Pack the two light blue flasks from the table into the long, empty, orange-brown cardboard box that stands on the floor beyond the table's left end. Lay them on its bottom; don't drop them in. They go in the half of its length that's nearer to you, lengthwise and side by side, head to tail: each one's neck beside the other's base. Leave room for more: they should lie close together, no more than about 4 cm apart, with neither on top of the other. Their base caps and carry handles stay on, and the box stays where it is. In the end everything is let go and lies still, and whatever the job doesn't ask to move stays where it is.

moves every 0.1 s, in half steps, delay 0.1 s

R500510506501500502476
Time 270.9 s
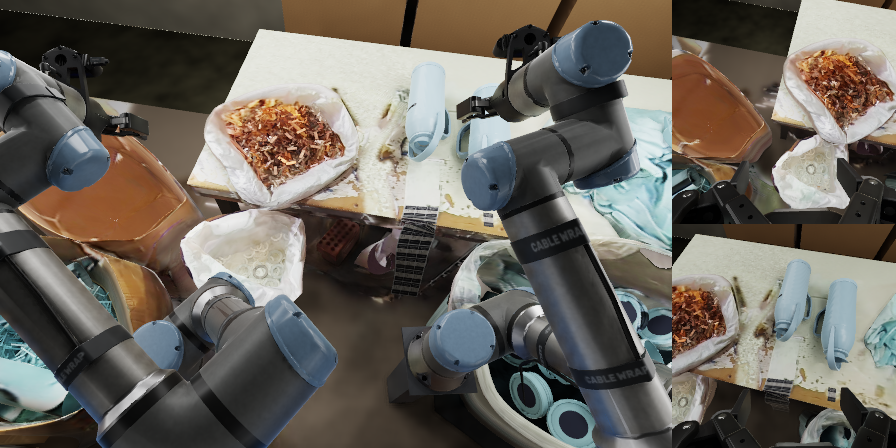C560 R575641394497585552600500505087 L396646387501588548600497503088

R499522511499502504476
R500548525499504511476
R502574539499506515490
R502608558499508523492
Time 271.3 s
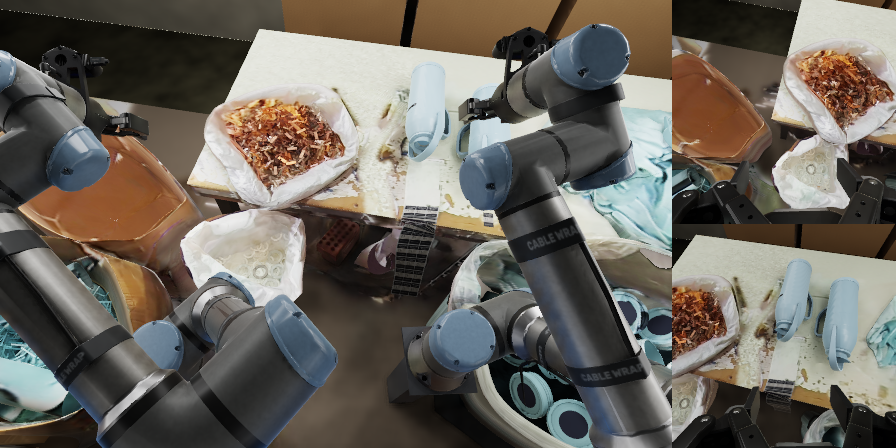C560 R575645396496585552600503504063 L396646387501588548600497503088

R505636572499510530500
R505662585499512536500
R505678591500514538500
R506688595501516540500
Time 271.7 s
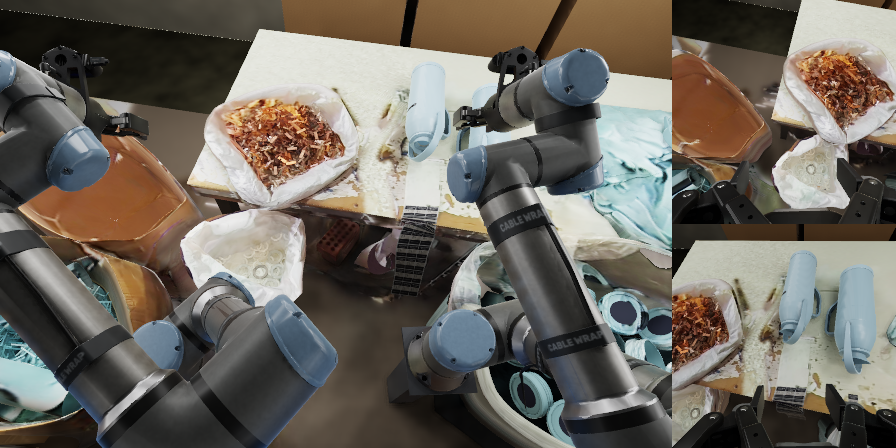C560 R575662405487584552599516499064 L396646387501588548600497503088

R507692597501516540500
R507694599499516542500
R507694599499516542500
R505692597499514540500
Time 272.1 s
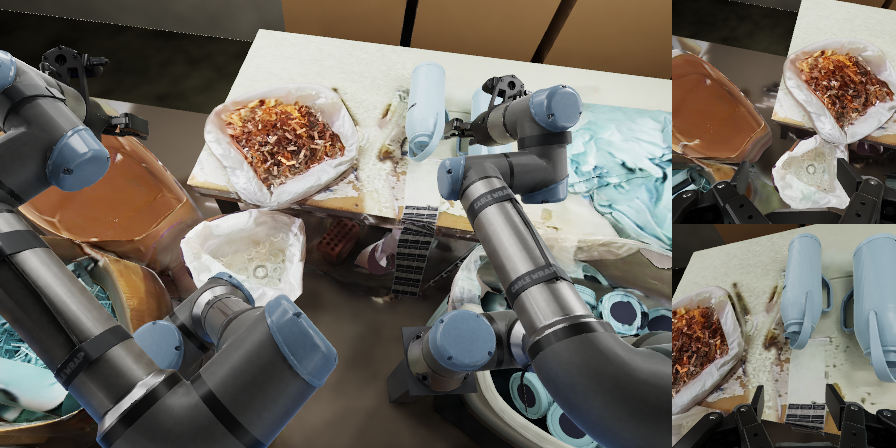C560 R576685418476581553594532493064 L396646387501588548600497503088

R502688596500514538500
R495676592501512534500
R489666588499510530500
R483642577499508522500
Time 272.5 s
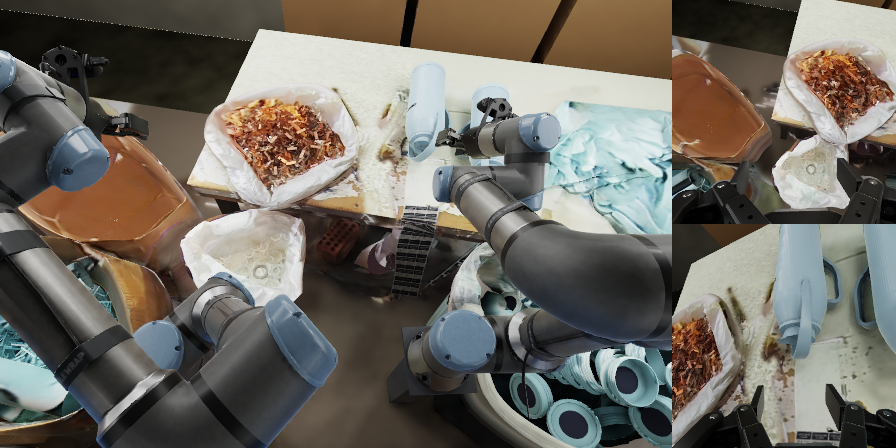C560 R575706430467577555588546488064 L396646387501588548600497503088

R480620568499506515500
R482588552499504509500
R482562542
R485540526
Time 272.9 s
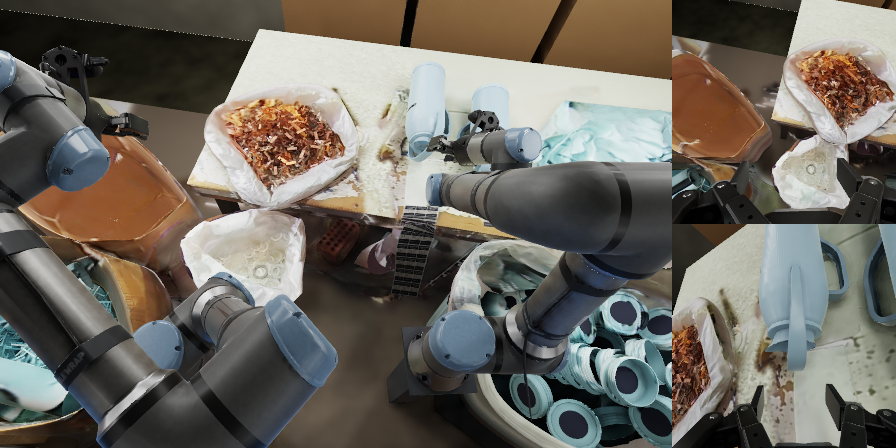C560 R573720437464575555585551485064 L396646387501588548600497503088

R490522516
R495512510
R497506505
R497502505
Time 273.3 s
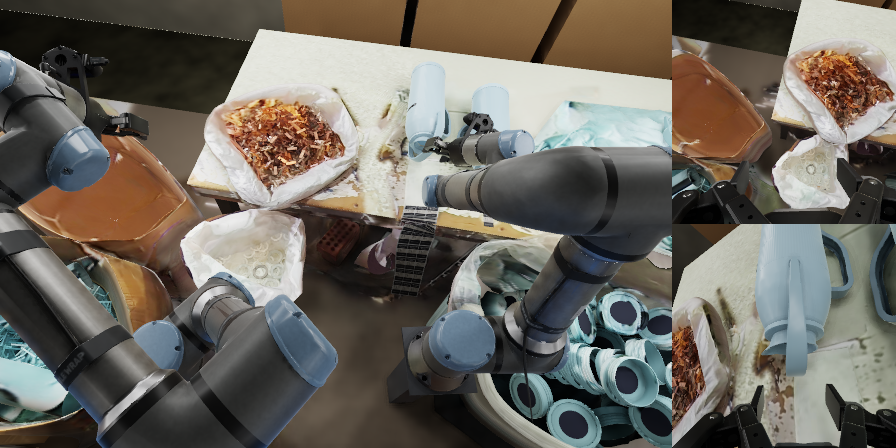C560 R572723439464575555584552485064 L396646387501588548600497503088

hold
hold
hold
hold
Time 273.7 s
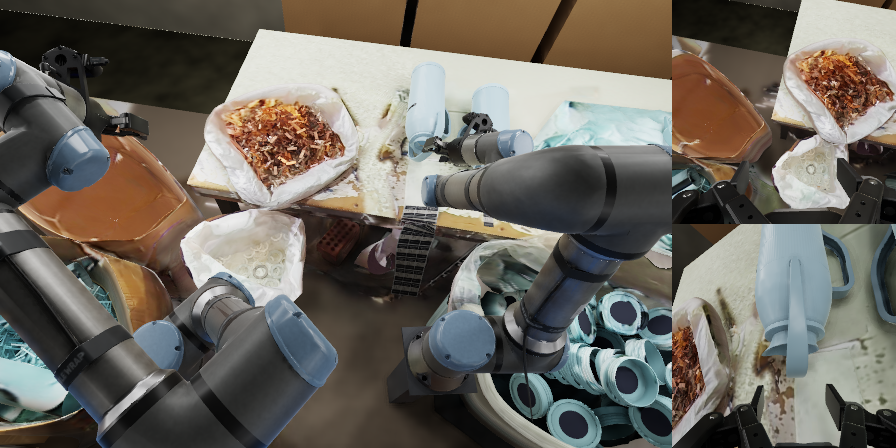C560 R572723439464575555584552485064 L396646387501588548600497503088

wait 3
R497508503
R495518510503500501500
R489536523503500503500
R482552533
R476560542504500505500
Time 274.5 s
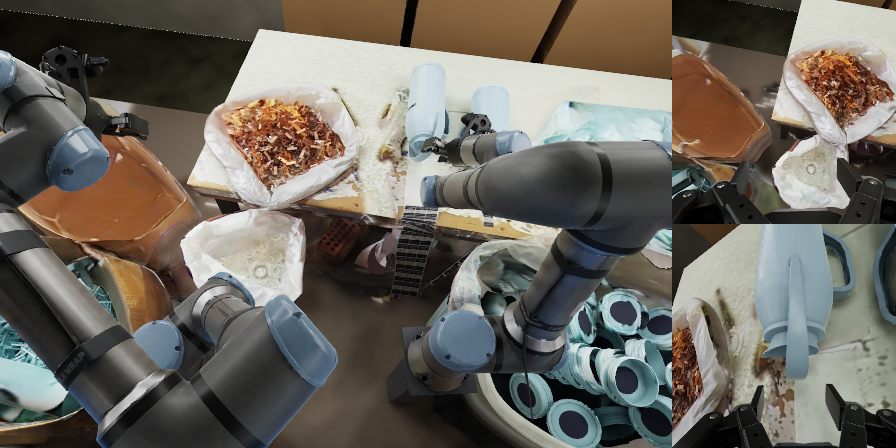C560 R571726442463574556584552486064 L396646387501588548600497503088

R471564545
R475554538
R478544530
R485530520
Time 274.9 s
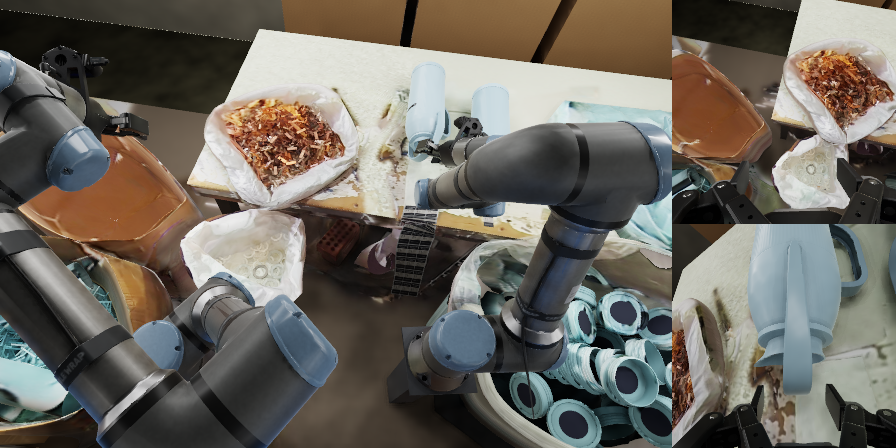C560 R568733446462573557583554486064 L396646387501588548600497503088

R492518513
R496510508
R497504503
hold
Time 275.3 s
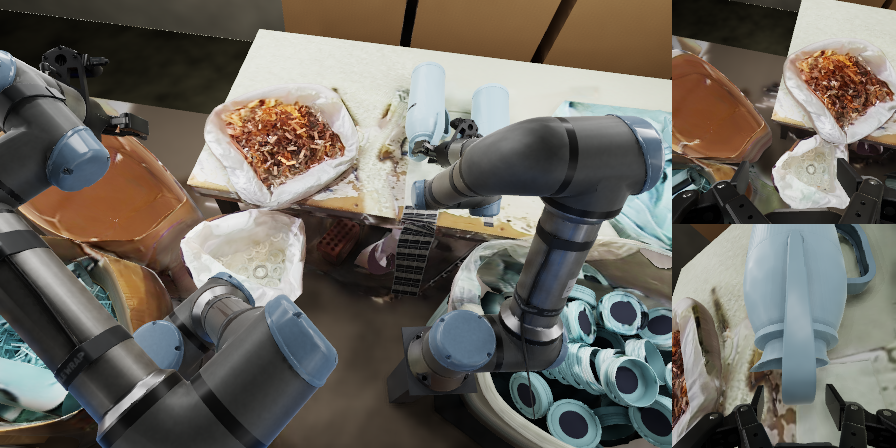C560 R567735448462573557583554486064 L396646387501588548600497503088

hold
hold
R500500500500500500460 L507502502502502499476
R502500499500500500460 L516502503504502499476
R502500499500500500460 L537506509508506497476
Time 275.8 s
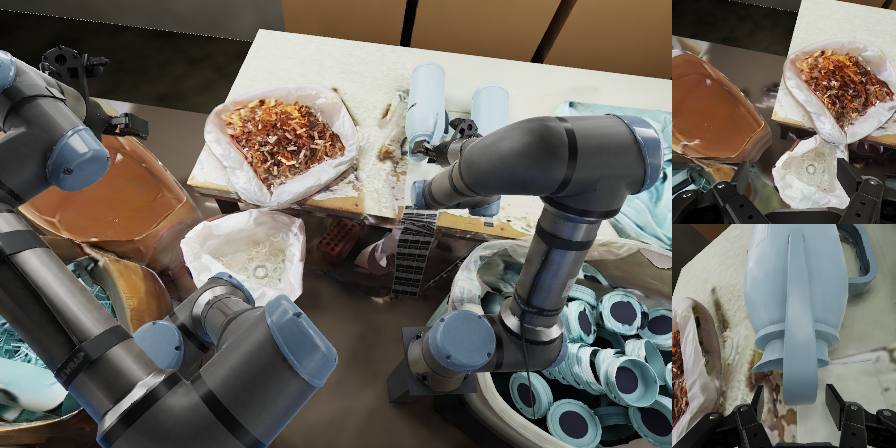C560 R567735448462573557583554486056 L397646387501587549600497503082

L555510513511510496490
R502500499500500500460 L582514519515514493488
R502500499500500500467 L602518523518518492500
R500498500500500500475 L621520528522522491500
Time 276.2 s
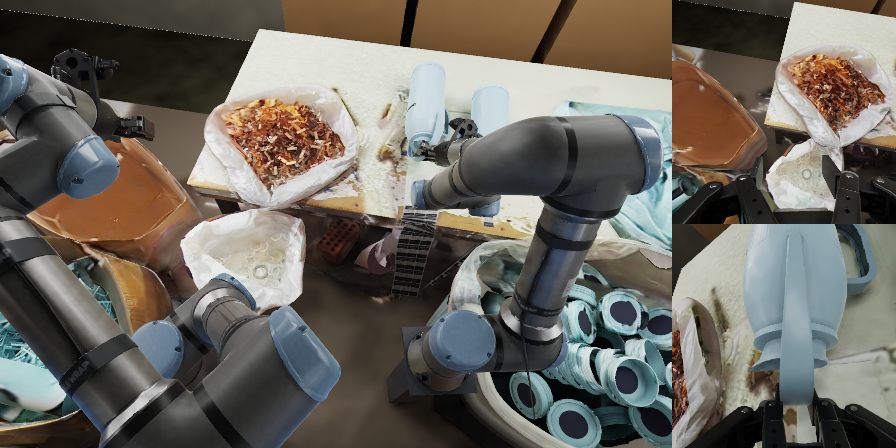C560 R567735448462573557583554486026 L405648389506584553600495497063

R500496500500500500475 L632522530526524489500
R500476500498502501475 L639524532528526489500
R500456500 L643524533528526489500
R498418501498506501490 L645526532528526489500
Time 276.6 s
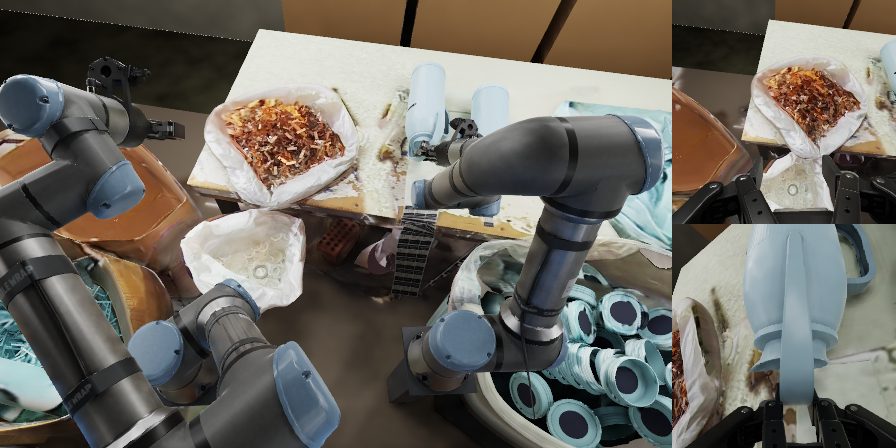C560 R567733447462573556583554486026 L421651393516578561599491486063

R496384501496508501490 L647524531528526489500
R494344500495514504490 L647524529528526489500
R494314500493518504490 L647524529528526489500
R491292499489526506490 L647526529528526489500
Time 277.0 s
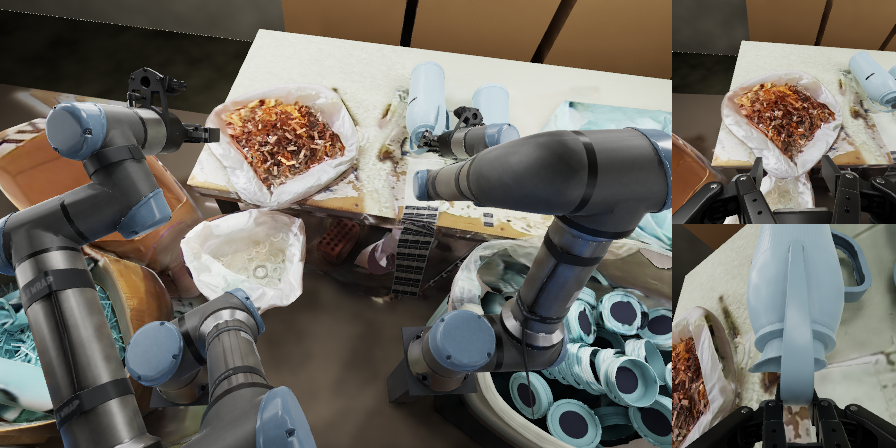C560 R567716448464574557581554480025 L439653397526569568596489475063

R491278497487532506490 L647526529528526489500
R488272496484542508490 L649526529528526489500
R485268494480552511490 L649526529528526489500
R482268491475564513490 L649526529528526489500
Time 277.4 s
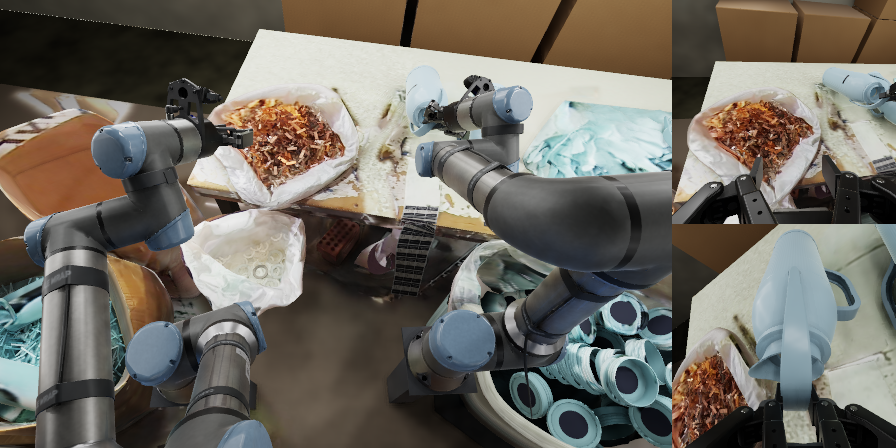C560 R566694448470577557577555466026 L454656401535560572593489464063

R480270490471574514490 L649526529528526489500
R477278489466586518490 L649526529528526489500
R477284487462596519490 L649526529528526489500
R473302483458606520490 L646528528528526489500
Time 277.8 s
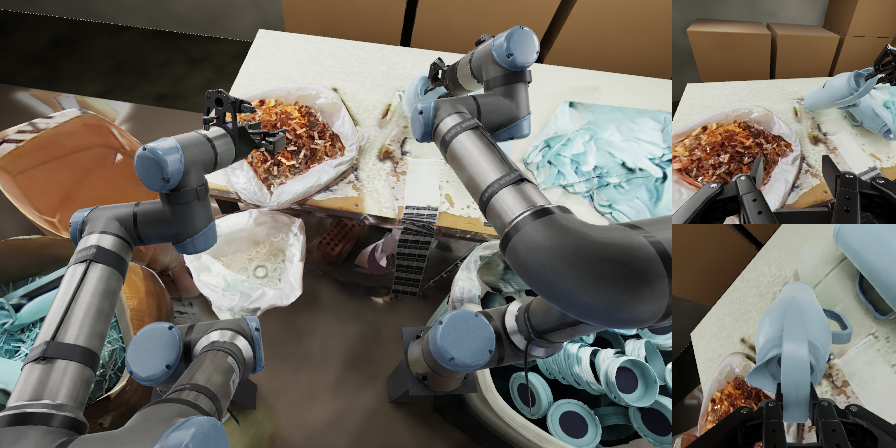C560 R564667447482583553557553437026 L472659405545550574588490453063

R471318482456614521490 L646528528528526489500
R471344482454618521490 L646528528528526489500
R469364483453620522490 L646528528528528489500
R469392483453622522490 L646526528528528489500
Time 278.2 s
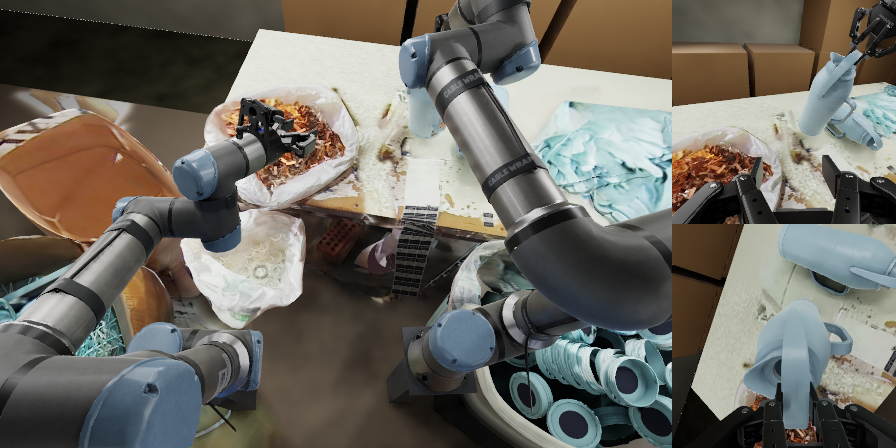C560 R560646446497591541516541410025 L489662408555539573582492443063

R467410482451622523490 L647524529528526489500
R467430482453622522490 L644524528528526489500
R467446483452620520490 L642524529528526489500
R468460485456608519490 L628522525524522490500
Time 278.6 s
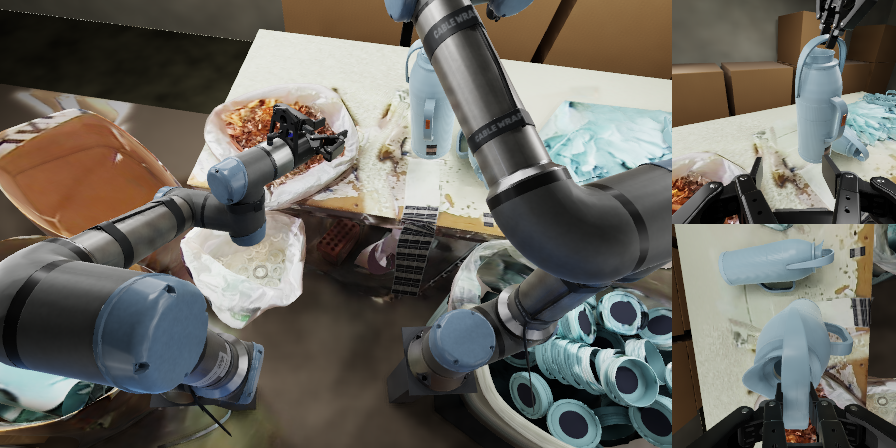C560 R556635444504598518460518410025 L508665413566527570573496432063

R470472487459596518490 L614520521522520491500
R478482490469576514490 L590516517516516492500
R483488493476558510490 L570512513513512494500
R488492496485538507490 L545508508509508497500
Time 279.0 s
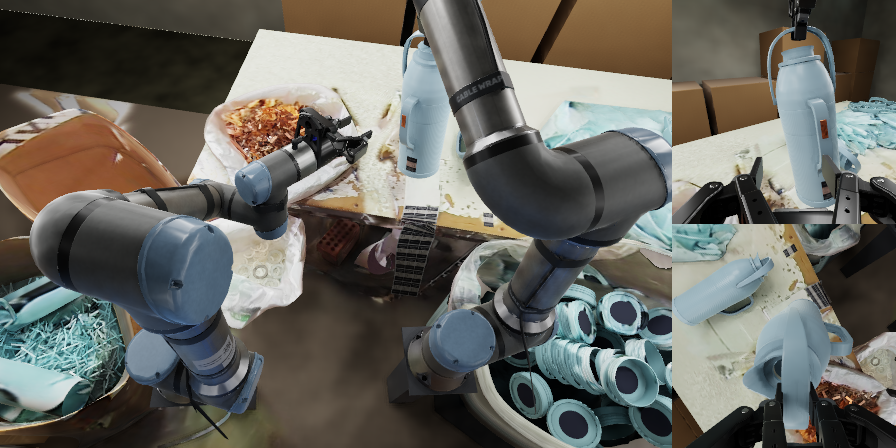C560 R553633442501600504433504426025 L519667415571519567569499427063

R492496496491522503490 L527506506506506498500
R496498499496512501490 L515504501
R497498499498506501490 L507502502
L504500501
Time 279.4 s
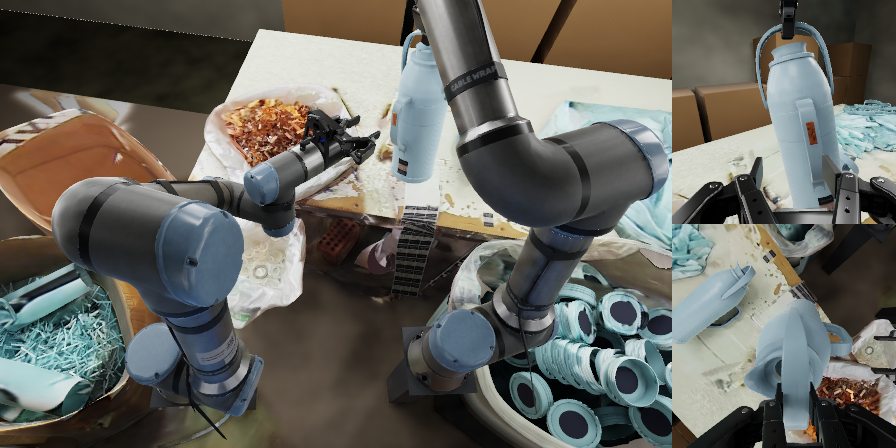C560 R552632442500600500426500433025 L522668415573517566567500426063

hold
hold
hold
hold
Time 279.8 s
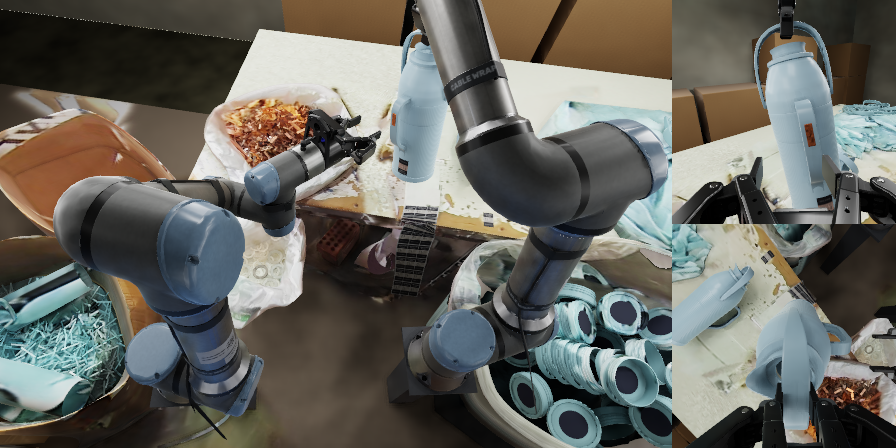C560 R552632442500600500425500433025 L523668415573517566567500426063

hold
hold
hold
hold
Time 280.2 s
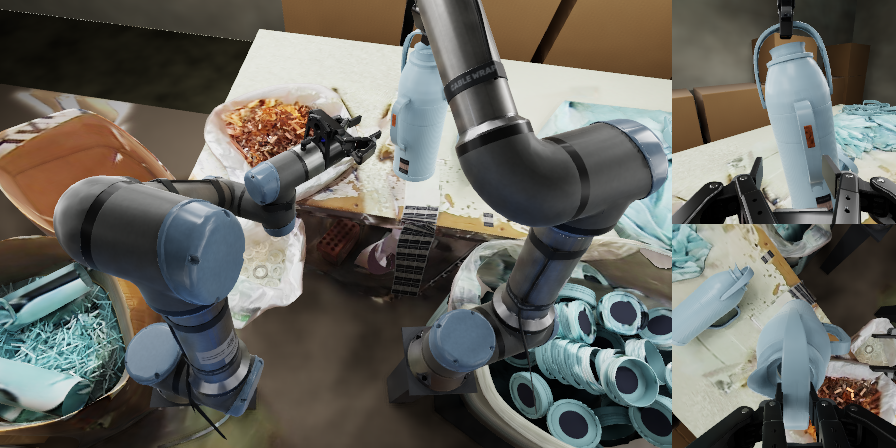C560 R552632442500600500425500433025 L523667415573517566567500426063

hold
hold
hold
hold
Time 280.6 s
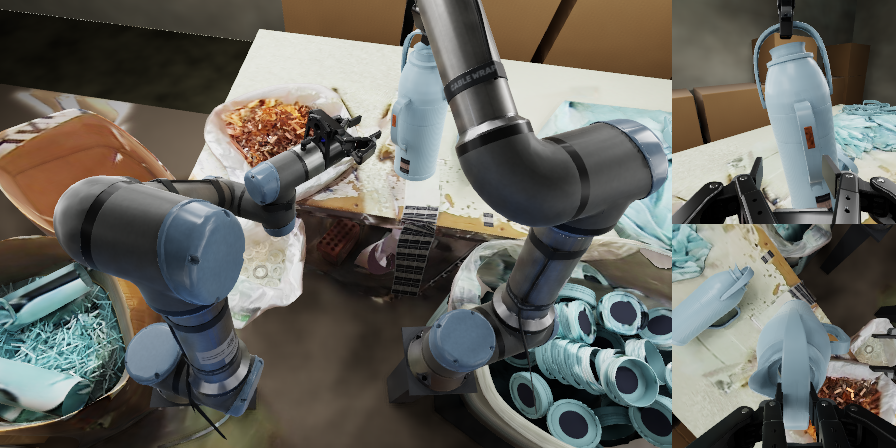C560 R552632442500600500426500433025 L523667415573517566567500426063

hold
hold
hold
hold
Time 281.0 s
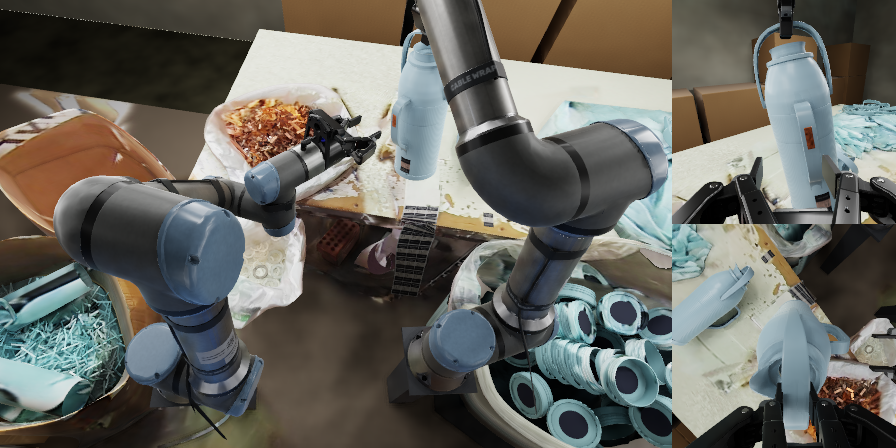C560 R552632442500600500426500433025 L523668415573517566567500426063

hold
hold
hold
hold
